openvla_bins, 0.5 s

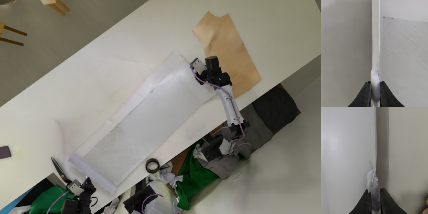R 214 -198 1097, -31 -29 91, 70 -72 1, 9. L -423 425 1101, -20 -53 83, 70 -66 -26, 9. Camera 1159, 9 16 -98

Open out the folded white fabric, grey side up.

130 123 145 127 127 127 0 115 129 169 127 129 129 0
